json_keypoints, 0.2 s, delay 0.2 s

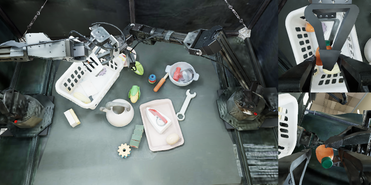R 128 155 219, -71 71 -1, -20 -18 96, 52. L 125 157 230, 45 -8 -89, -67 -69 -28, 29. Camera -317 -25 862, 44 0 -90, -3 -100 -2
{"right": {"points": [212.5, 69.4, 220.3, 135.1, 161.0, 183.9, 120.8, 148.0, 253.7]}, "left": {"points": [71.1, 165.8, 336.5, 109.0, 139.7, 222.9, 141.9, 173.9, 236.8]}}

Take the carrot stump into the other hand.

{"right": {"points": [217.0, 67.0, 223.9, 139.9, 158.8, 187.8, 125.7, 146.2, 256.8]}, "left": {"points": [70.9, 165.8, 336.5, 112.3, 143.3, 224.5, 138.2, 170.2, 235.4]}}
